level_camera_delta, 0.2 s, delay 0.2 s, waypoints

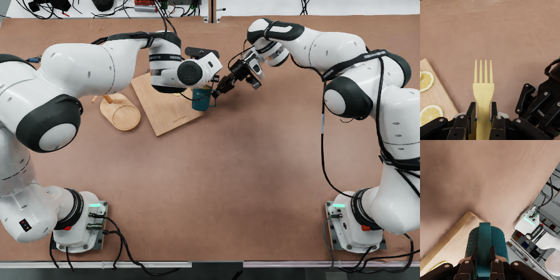R 14 940 563, -72 43 -54, 13 -68 -72, 18. L -29 890 615, 10 84 54, 98 -1 -17, 25. Camera 1041, -1 94 35, 100 1 0

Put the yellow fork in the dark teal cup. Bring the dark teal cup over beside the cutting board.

R501499500500500500482 L499509499503500500475
